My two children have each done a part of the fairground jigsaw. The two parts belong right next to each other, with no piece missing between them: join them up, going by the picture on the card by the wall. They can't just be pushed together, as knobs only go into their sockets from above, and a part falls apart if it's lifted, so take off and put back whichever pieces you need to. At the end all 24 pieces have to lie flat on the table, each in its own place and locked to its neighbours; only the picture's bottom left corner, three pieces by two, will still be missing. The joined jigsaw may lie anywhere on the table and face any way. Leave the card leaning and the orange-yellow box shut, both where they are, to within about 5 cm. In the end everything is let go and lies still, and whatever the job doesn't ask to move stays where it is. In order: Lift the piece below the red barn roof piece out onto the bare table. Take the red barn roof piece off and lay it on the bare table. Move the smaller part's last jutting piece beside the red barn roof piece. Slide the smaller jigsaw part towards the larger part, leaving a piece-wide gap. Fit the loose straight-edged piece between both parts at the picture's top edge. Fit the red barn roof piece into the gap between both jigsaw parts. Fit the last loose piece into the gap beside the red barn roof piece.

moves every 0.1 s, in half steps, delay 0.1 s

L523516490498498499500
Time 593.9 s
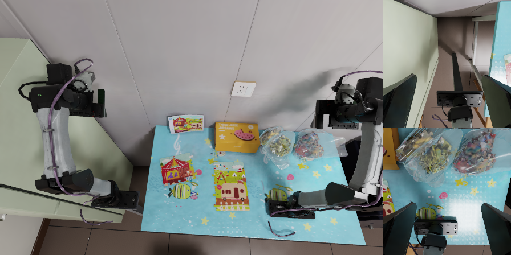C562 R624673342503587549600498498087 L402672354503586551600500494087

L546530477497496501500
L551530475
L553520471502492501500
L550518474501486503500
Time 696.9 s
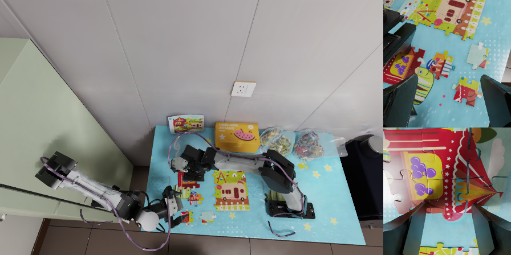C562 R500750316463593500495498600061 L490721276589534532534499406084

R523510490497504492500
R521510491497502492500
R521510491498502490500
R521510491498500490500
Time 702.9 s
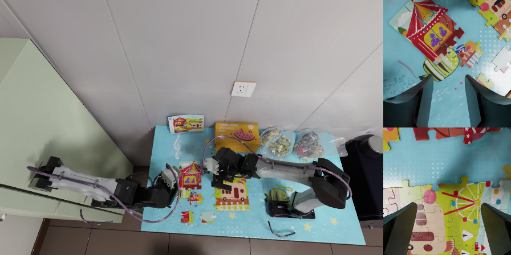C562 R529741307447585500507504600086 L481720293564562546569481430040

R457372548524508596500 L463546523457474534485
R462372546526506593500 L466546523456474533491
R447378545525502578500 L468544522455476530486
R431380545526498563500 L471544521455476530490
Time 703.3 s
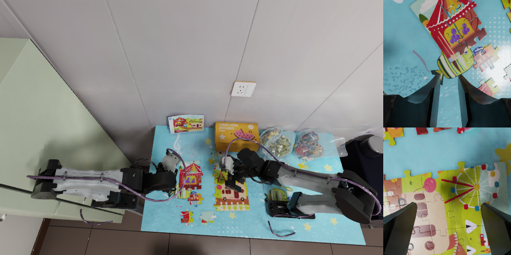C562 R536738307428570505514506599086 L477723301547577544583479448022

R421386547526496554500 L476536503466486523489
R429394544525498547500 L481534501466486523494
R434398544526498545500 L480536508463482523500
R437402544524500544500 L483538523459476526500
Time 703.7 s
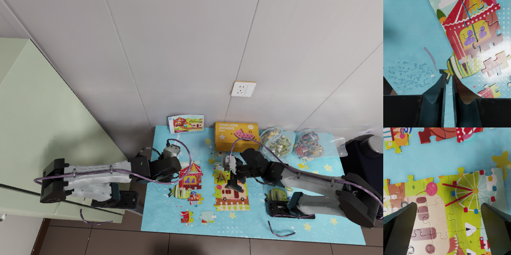C562 R535736307424565506513506599086 L475727307534587537590481461008

R437402544524500544500 L482542527457474525500
R438402542523500542500 L483540520456476524500
R439404543523498542500 L484540517456476524500
R440404541523498542500 L487538516456476524500
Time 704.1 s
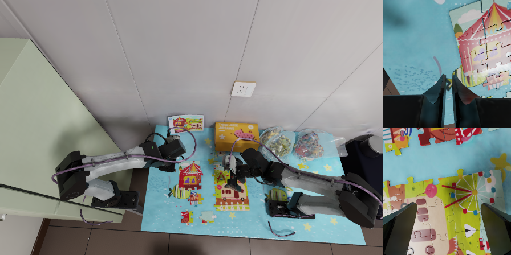C562 R535736307423564506513506599086 L475731317520594528597486480008

R440404541523498542500 L486540513456476524500
R441404544523500542500 L487540511455476526500
R441404544523500542500 L485540510455474526500
R441406544524500540500 L486532493465482520500
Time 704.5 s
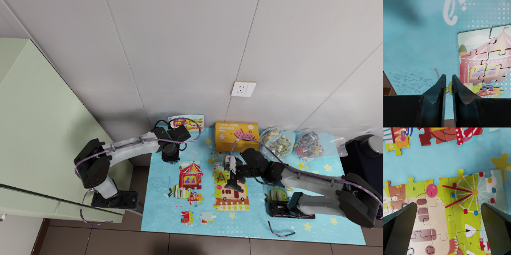C562 R535736307423564506513507599086 L476735327509598515600492495008

R441404544524500540500 L485536476472490515500
R441406544524500540500 L488540467477496513500
R441404544524500540500 L493546469479498509500
R441404544524500540500 L496548473481498510500
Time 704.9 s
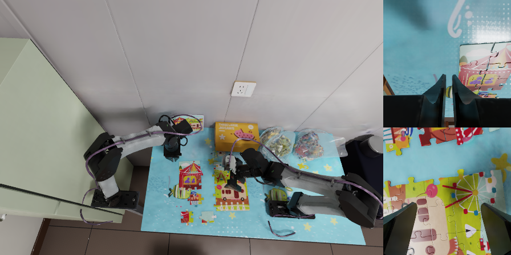C562 R535736307423564506513507599086 L476738329504599509600496501008

R441404544523500542500 L499540477484498505500
R441404544524500540500 L502538479487498504500
R441406544524500540500 L502538479487498504500
R441404544524500540500 L502540479486500506500
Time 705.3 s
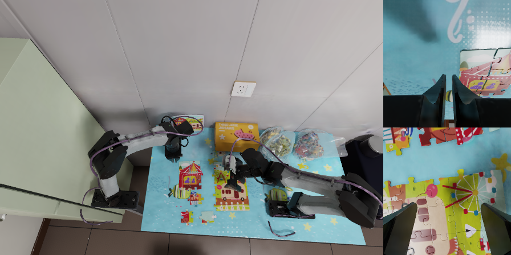C562 R535736307423564506513507599086 L477741330503600508600497502008

R441404544524500540500 L500542478486500506500
R441406544524500540500 L500536478487500504500
R441406544524500540500 L500528478487500502500
R441406544524500540500 L497524476487500504500
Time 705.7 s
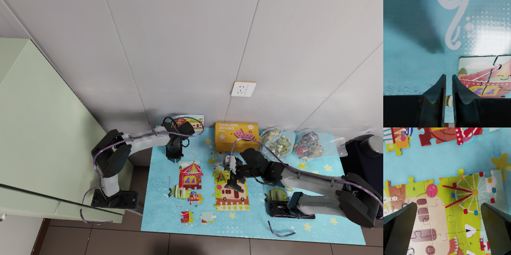C562 R535736307423564506513507599086 L478744330502600508600498502008

R441406544524500540500 L496524473487500504500
R441404544524500540500 L494524472486500506500
R442406542524500540500 L494524472486500506500
R446412539523500537500 L494524472486500506500
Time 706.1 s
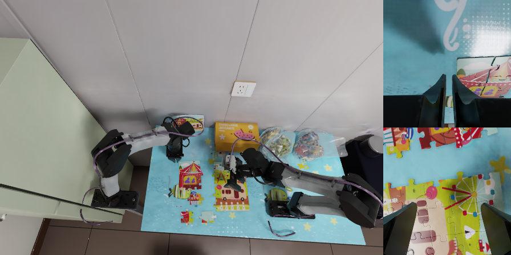C562 R534734308422562506513506599086 L478744330503600508600497502008

R448420538521500533500 L494524472486500506500
R451424538519498533500 L494524472486500506500
R452424536520498531500 L493520474487500504500
R452426536520500531500 L495512479491500504500
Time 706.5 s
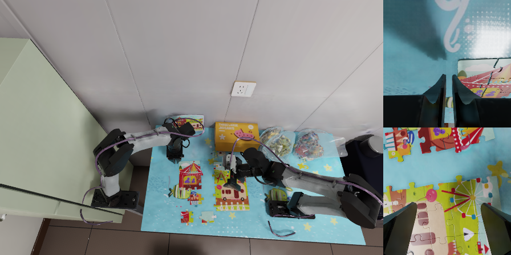C562 R533733308420560507513506599086 L478746329501600505600498502008

R452426536522500532500 L495504484495500502500
R452426536520500531500 L491504486
R452426536520500531500 L491504486
R455428535520500531500 L491504486
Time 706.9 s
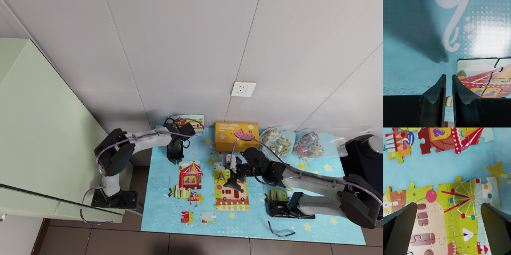C562 R533733308420560507513506599086 L478747329502600503600498503008

R455428535521500529500 L490504488
R455428535521500529500 L490504488
R455428535521500529500 L492504489
R455428535521500529500 L492504489
R455428535521500529500 L492504489
R456432533519500528500 L492504489
R463444528517500524500 L492504489
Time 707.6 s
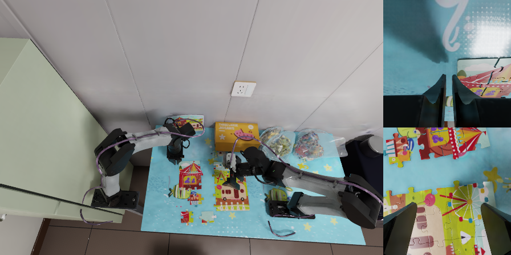C562 R531730310418557508513503599086 L478747328502600503600498503008

R474460520513500518500 L491504491
R481470515510500515500 L495502493
R482472513509500514500 L496500495
R482472513509500514500
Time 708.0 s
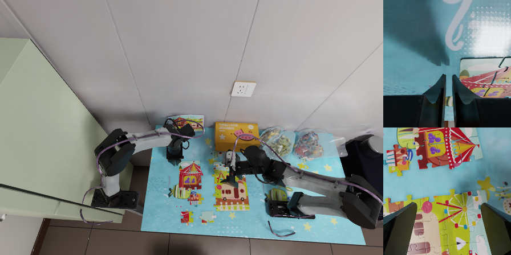C562 R529727311416553510513501599086 L478747327501600502600499502008

R482474513509500514500
R482474513509500514500
R482474513507498513500
R485476512507498513500
R485476512507500513500
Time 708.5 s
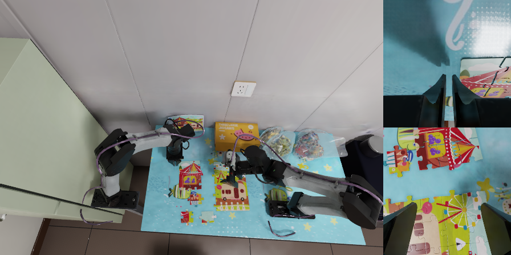C562 R529727311416553510512501599086 L477747327501600502600499502008

R484476514508500511500
R484476514508500511500
R484476514508500511500
R485478512508500511500
R485478512508500511500
R485478512508500511500
R485478512508500511500
R485478512508500511500
R485480512508500511500
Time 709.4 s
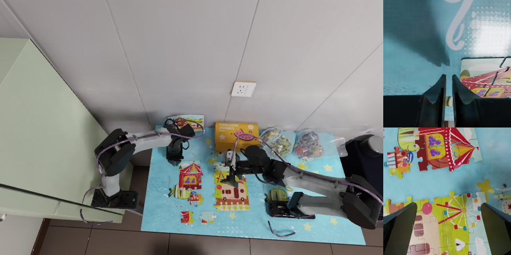C562 R529726311415552510512501599086 L477748327501600502600499502008

R488484510507500508500
R493490505503500506500
R495494504
R496496503
